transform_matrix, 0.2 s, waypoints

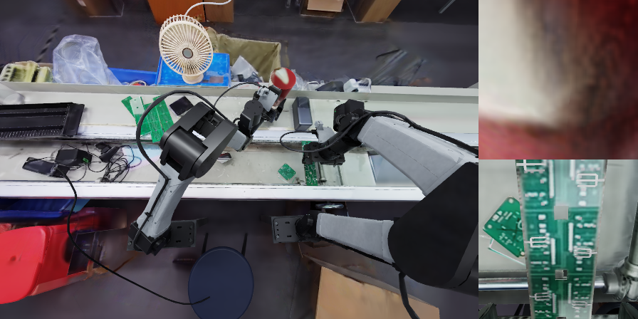R 225 -293 34, -1 0 -100, -6 -100 0, 68. L 480 -173 70, 77 -64 -3, -64 -77 0, 73. Camera 63 -1 559, 31 -4 -95, -4 -100 3
right matrix: 0.998 -0.061 -0.007 0.225 -0.061 -0.998 0.004 -0.293 -0.008 -0.003 -1.000 0.034; gripper: 0.068
left matrix: 0.025 -0.640 0.768 0.480 -0.017 -0.769 -0.640 -0.173 1.000 0.003 -0.030 0.070; gripper: 0.073

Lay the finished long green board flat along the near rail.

right matrix: 0.997 -0.070 0.018 0.232 -0.070 -0.998 -0.006 -0.297 0.018 0.005 -1.000 0.019; gripper: 0.069
left matrix: 0.026 -0.640 0.768 0.479 -0.019 -0.769 -0.639 -0.173 0.999 0.001 -0.032 0.064; gripper: 0.061
